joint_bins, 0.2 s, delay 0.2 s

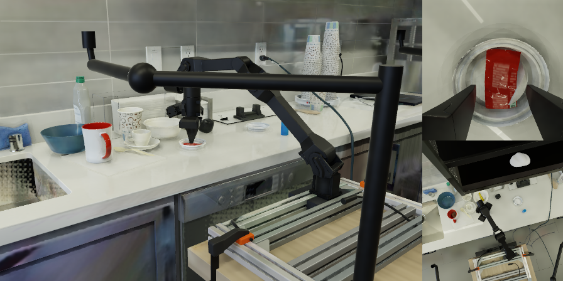R joints 16 138 132 -82 2 -32, 457 122 33, 5 -2 -100, 74 -67 5, 46. Camera -594 855 397, 76 -59 -28, -61 -79 0

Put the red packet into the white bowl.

128 127 123 132 128 128 136
